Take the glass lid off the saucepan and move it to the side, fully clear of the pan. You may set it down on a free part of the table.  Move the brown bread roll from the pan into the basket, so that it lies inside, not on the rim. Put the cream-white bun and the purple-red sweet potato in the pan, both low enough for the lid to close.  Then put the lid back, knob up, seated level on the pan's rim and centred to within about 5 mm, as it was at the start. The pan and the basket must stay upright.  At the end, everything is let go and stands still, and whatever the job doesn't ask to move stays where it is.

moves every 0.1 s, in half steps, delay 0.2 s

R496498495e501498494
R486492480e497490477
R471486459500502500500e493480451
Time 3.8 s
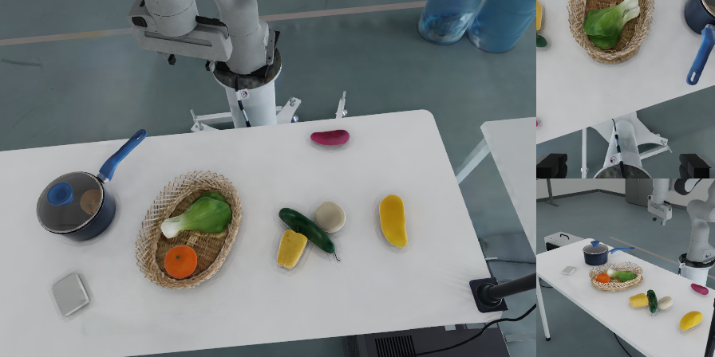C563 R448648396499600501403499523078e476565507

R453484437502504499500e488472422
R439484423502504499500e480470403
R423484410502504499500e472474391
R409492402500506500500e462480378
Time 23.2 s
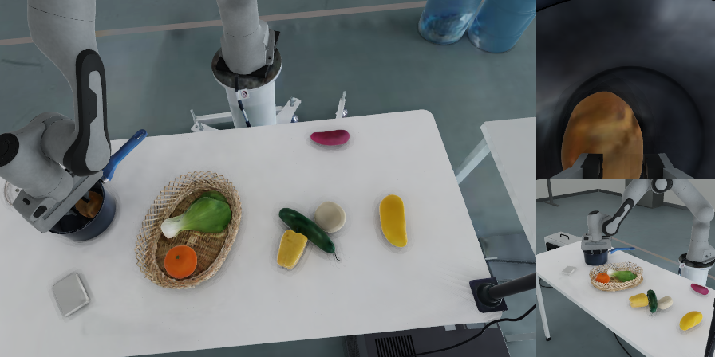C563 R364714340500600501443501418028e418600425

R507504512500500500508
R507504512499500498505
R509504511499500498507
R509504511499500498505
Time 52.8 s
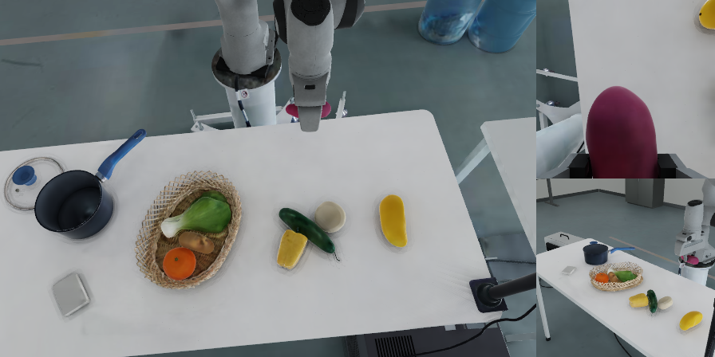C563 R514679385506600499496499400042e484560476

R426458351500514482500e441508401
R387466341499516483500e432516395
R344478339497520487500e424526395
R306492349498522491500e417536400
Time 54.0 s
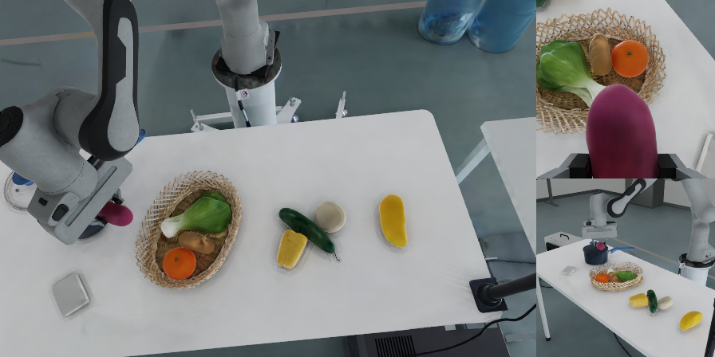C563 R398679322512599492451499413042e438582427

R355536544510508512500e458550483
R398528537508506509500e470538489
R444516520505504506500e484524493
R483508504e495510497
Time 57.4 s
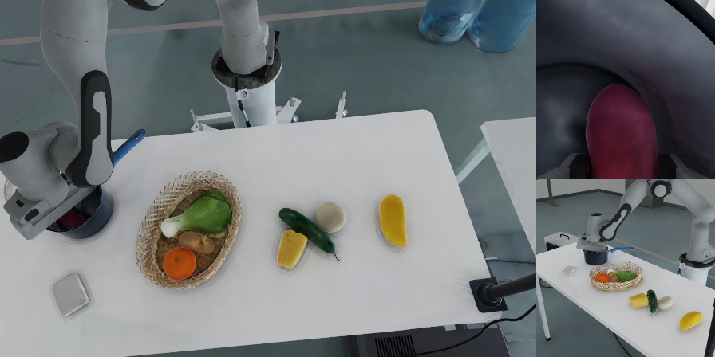C563 R356716332489598484443481420042e422605418

R501498502500500500514
R501498502500500500508
hold
hold
hold
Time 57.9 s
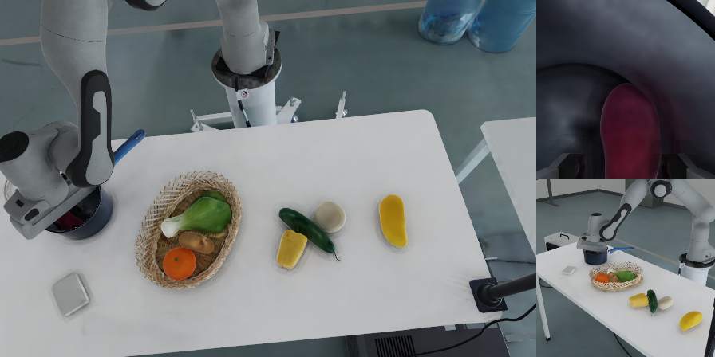C563 R356716332489598484443481420049e422604418

hold
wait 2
R500474500506500495500
R501446502512500490500
R503412500521500485500
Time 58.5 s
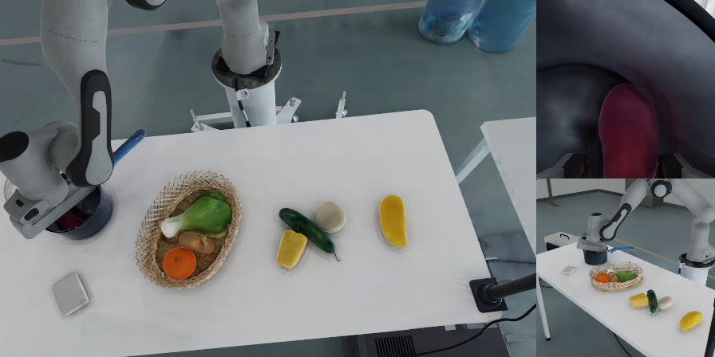C563 R356715332489598485443481420048e423604418

R506404501524500482500
R532412495517500489500
R556416490507500496500
R579424492503500500531
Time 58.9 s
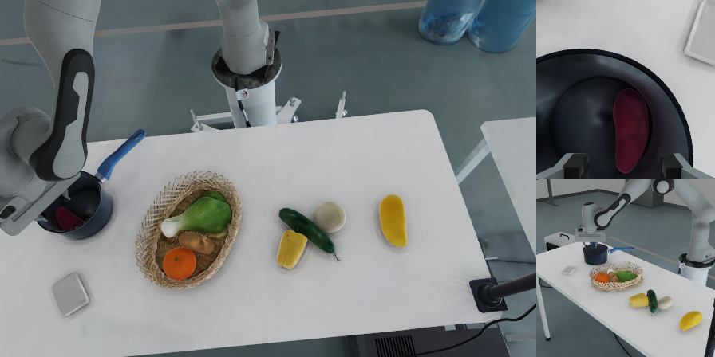C563 R358698332500600498443498418048e425598420

R581428495503500500531
R540462498500500500517
R507494502
R488512505
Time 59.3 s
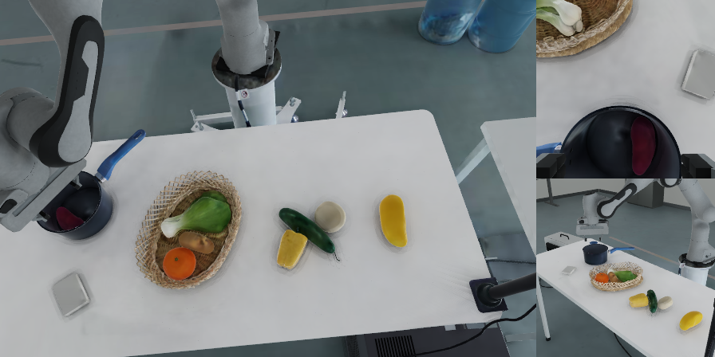C563 R373681330501600500443500418080e433588423

R494506499
R502496496
hold
R495502504
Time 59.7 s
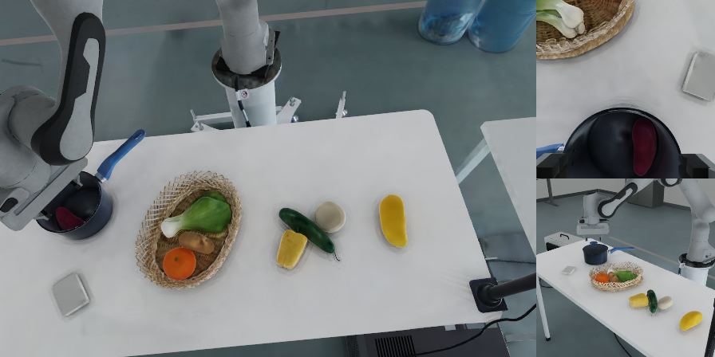C563 R373682330501600500443500418077e433587424

hold
hold
hold
hold
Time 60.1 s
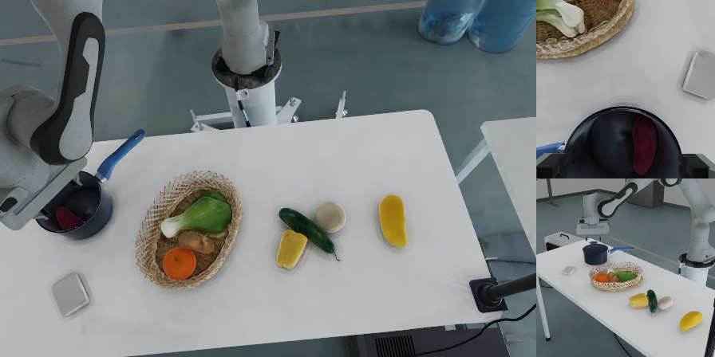C563 R372682330501600500443500418077e433587424

hold
R502502499e502500499
R511502494500504500500e505500496
R525502487500506500500e509498495
R539502481500508500500e515496493
R550502479501512502500e519494495
R559502477501514502500e523492494
R571502476500514500500e528492493
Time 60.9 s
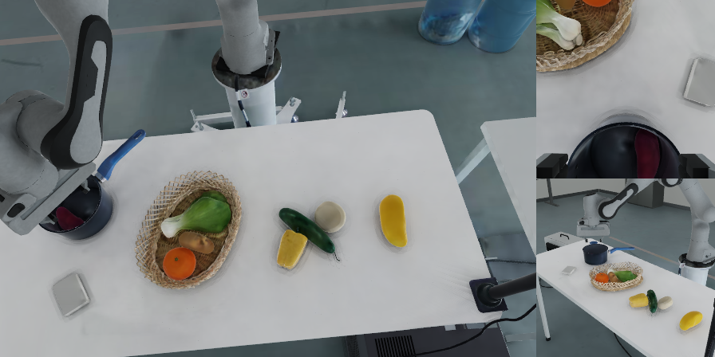C563 R378683327501600500439501421077e435587423

R579504474500518500500e531490493
R586506476500520500500e533490493
R595506474500520500500e536490494
R603506474500522500500e539490494
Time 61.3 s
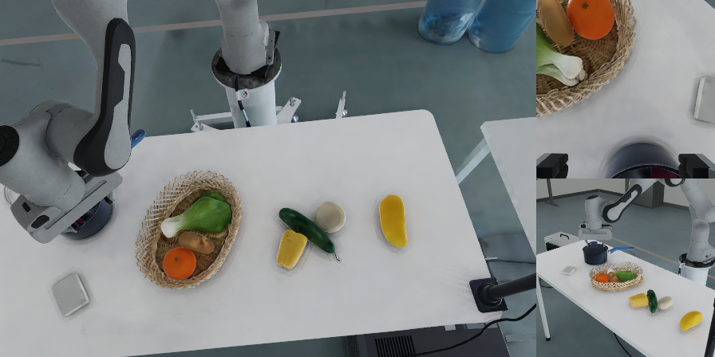C563 R394684321501600500429501429077e441586421

R609504478500524500500e540488495
R614504481498526501500e542488497
R619506487498526501500e543488498
R623508492501526502500e544488500
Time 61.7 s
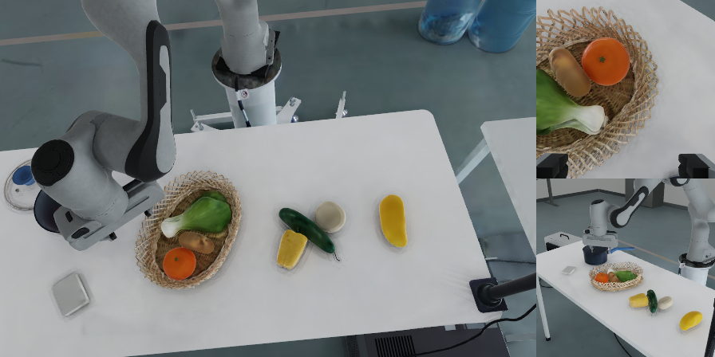C563 R416685315501600500418501442077e449584419

R624508496501526502500e544490500
R625506498500528500500e545490502
R627506507500528500500e546488506
R625506514500528500500e546488509
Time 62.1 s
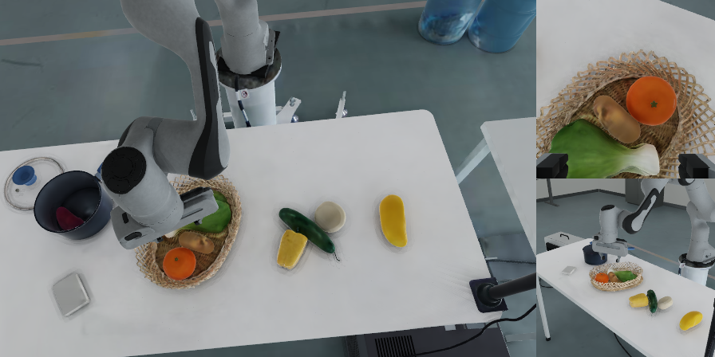C563 R443687313501600500408501460077e458582419

R625506519498528501500e545488510
R621508525498528501500e543488511
R618508530501528502500e541490513
R612506532501526502500e540490514
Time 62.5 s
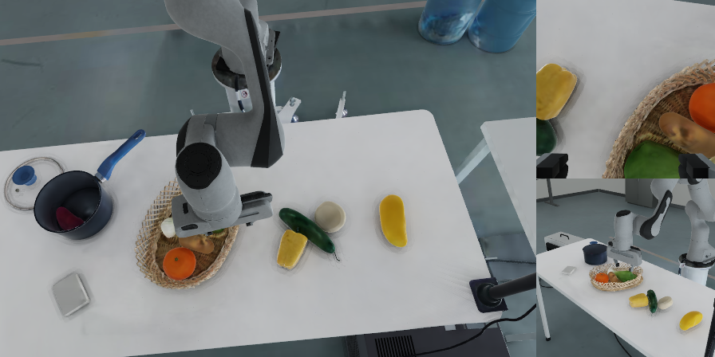C563 R471689316501600500402501480077e467580420

R606504534498526501500e537490516
R600506539498526501500e535488518
R594506542500524500500e532490517
R588504541500522500500e531492516
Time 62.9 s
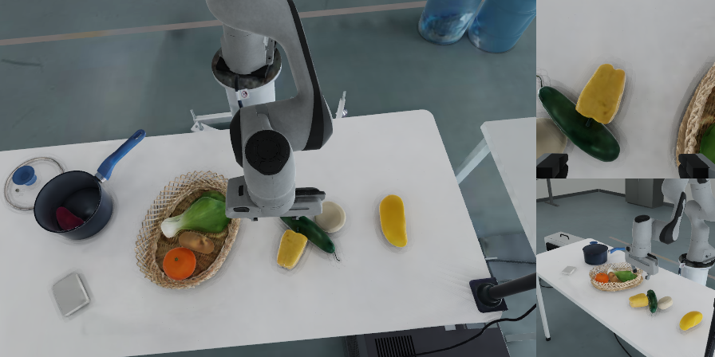C563 R496691323500600500400500500077e476578422

R580504540500520500500e527492517
R571504542500520500500e525492518
R563504539500518500500e521492516
R556502537498516501500e518492516
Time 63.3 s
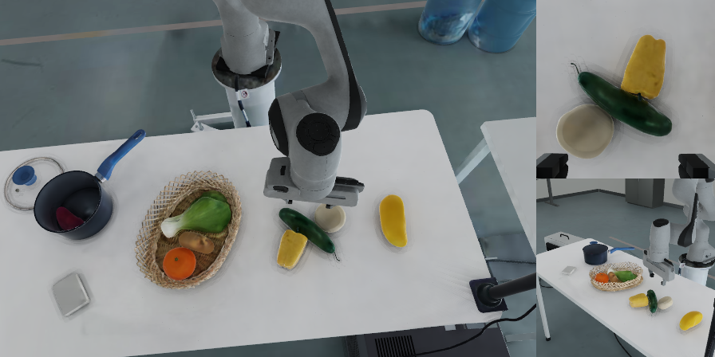C563 R515692331500600500401500516077e482577425

R546502534500514500500e517494514
R537502529500512500500e513494513
R528500521500510500500e510496510
R518500516498508501500e506496508
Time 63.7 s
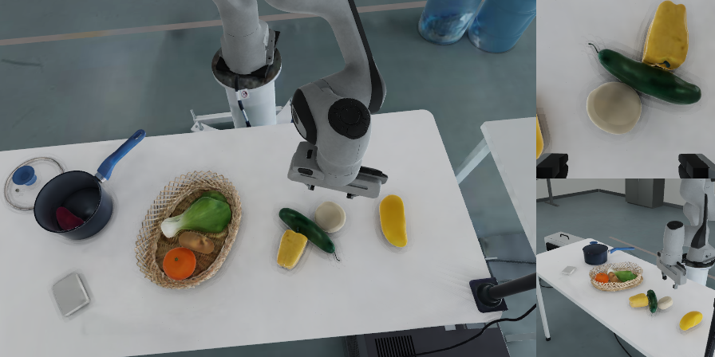C563 R527693339500600500404500527077e486576428

R512500511e505496506
R502498506e501498504
hold
R497498500
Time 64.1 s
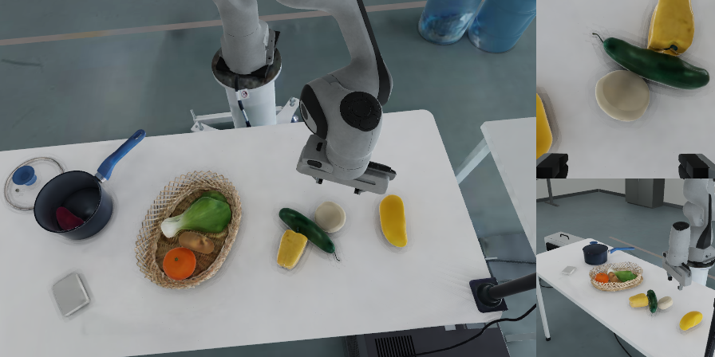C563 R531693341500600500405500531077e487576429

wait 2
R498498501500456500500
R498498501500412500500
R497500500502402499500
R496500498502402499500
R500500500502402499500
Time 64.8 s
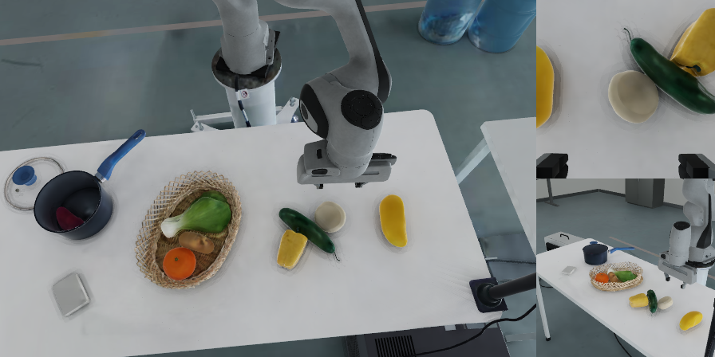C563 R530693342500600499401499488077e486575429

R502502499502402499500
R498510491502432499500
R498520481502462499500
R498524476500468500500
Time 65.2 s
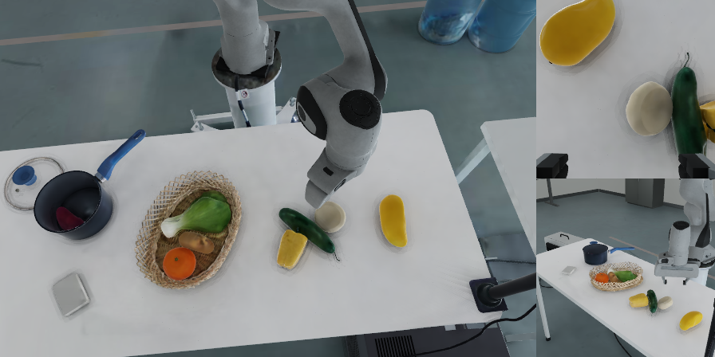C563 R530693342500600500433500426077e483576427

R499522477500466500500
R498520478500468500500
R497520477502468499500
R499522477502468499500
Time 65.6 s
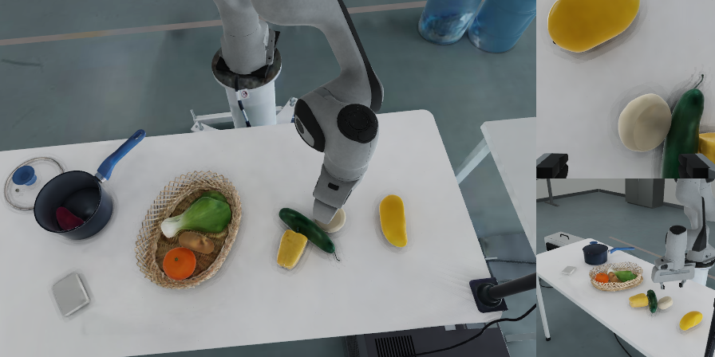C563 R529697338500600500455500411077e481580422

R498522478500468497500
R498522481499468498500
R499522483500472500500
R500516487500482500500
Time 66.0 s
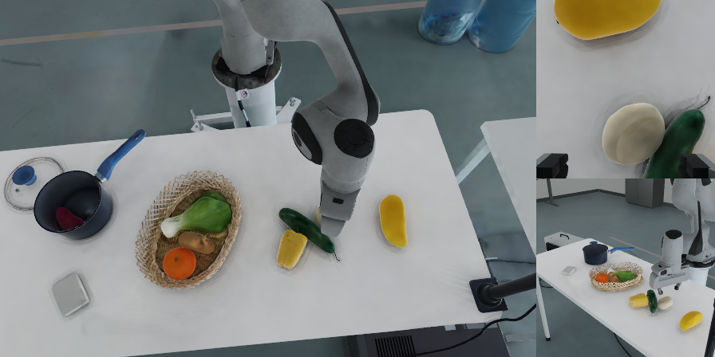C563 R528702333500600500478500402077e480584418

R502512493502494499500
R500512497
R500516497
R502518496
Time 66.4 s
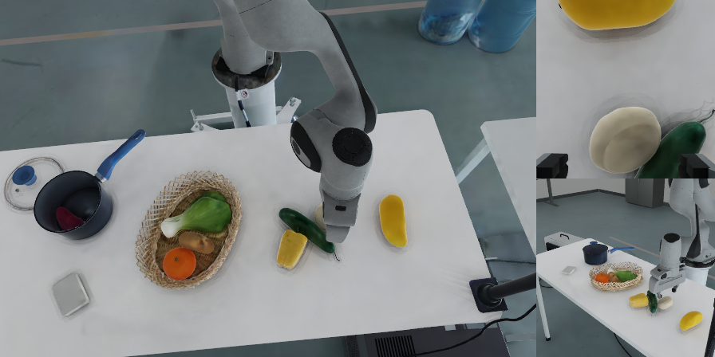C563 R528705332500600501489501401077e479587415

R501516494
R501512494
R502506496
hold
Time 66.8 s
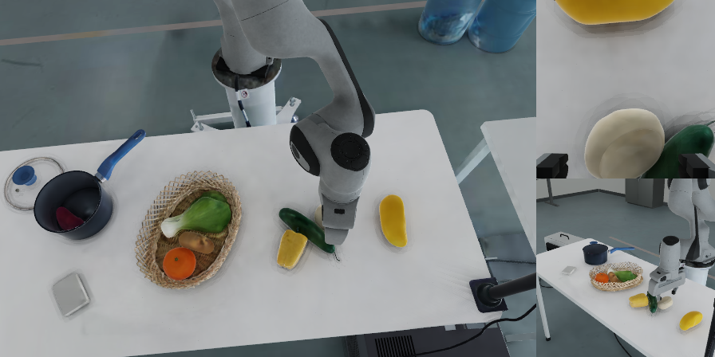C563 R528708331500600501489501401077e479588414

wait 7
R502506499498498501500
R500512497
R502514496
R500512497
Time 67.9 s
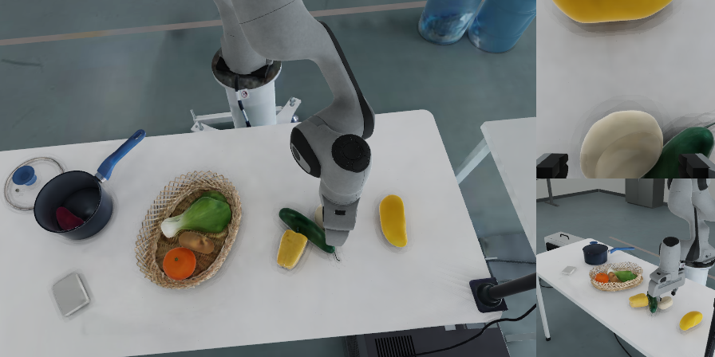C563 R528709331500600500489500401077e480589413

R500510500
R501512502
R500514500
R499514498
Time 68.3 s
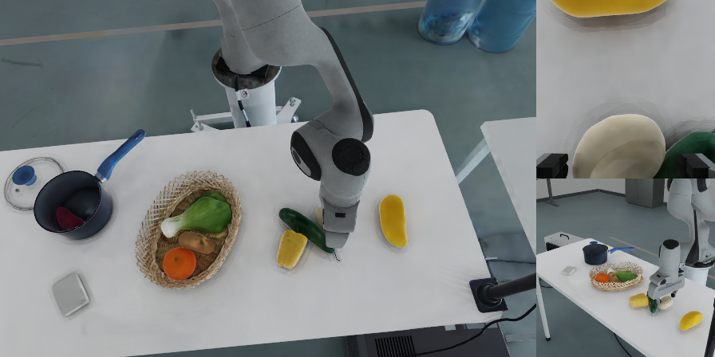C563 R528712331500600500490500401077e480591412

R499512498
R500512500
R500512500
R500510500
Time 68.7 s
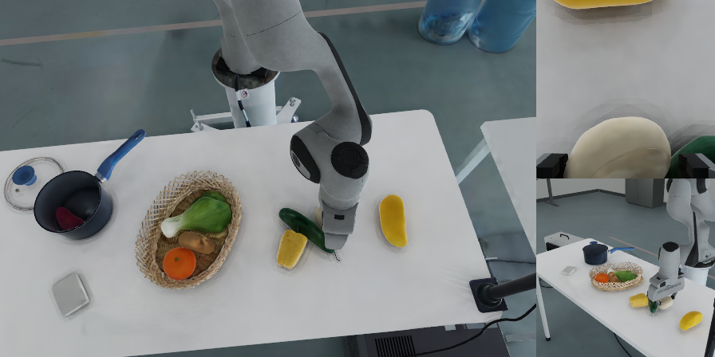C563 R528715330500600500490500401077e481592411

R502510499
R502512499
R500512500
R499512498
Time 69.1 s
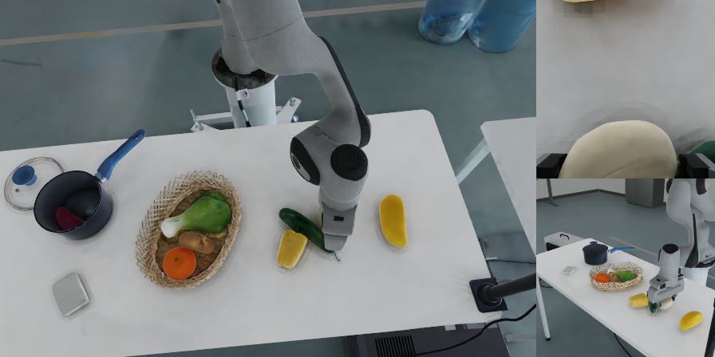C563 R528717330500600500490500401077e481594410

R499508498
R500506500
hold
hold
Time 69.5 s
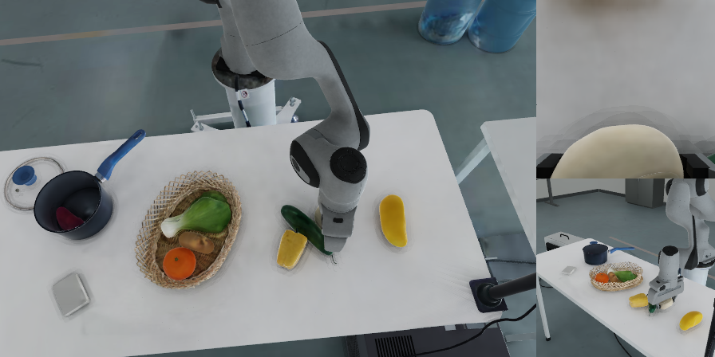C563 R528719330500600500490500401077e481595409

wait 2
R500500500498500501495
R500500500498500501495
R501500502500500500493
R500498503500500500493
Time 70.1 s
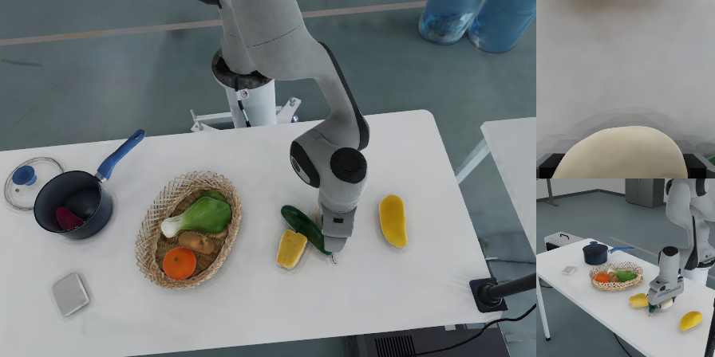C563 R528720330500600500490500401073e482595409

R498498501500500500495
R500498500500500500495
R500500500500500500506
hold
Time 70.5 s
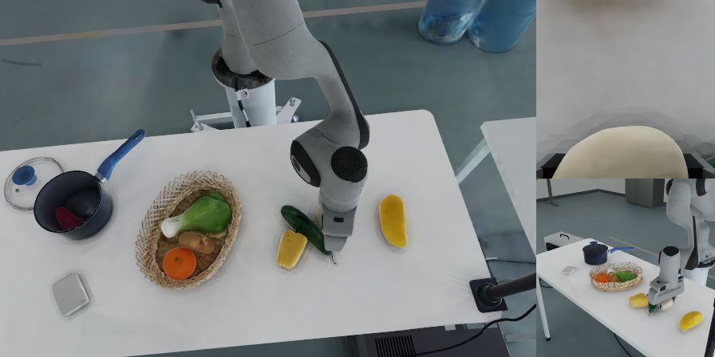C563 R528719331499600500490500401071e482594409

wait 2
R502462499
R502424499
R491392505
R481392508
R455412511
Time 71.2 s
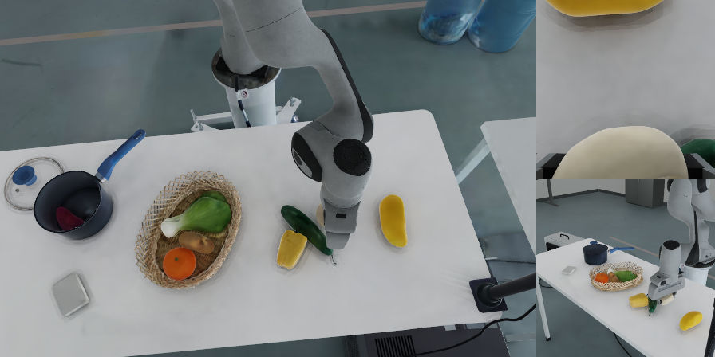C563 R529709330499600499489499401071e480590413

R435422512
R422430515
R425430515
R459460510
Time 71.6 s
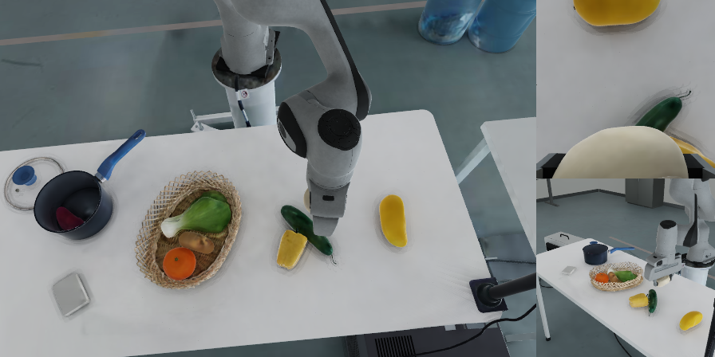C563 R516688332499600499489499401071e475577424

R491490505
R510510502
R504506499
R497496497
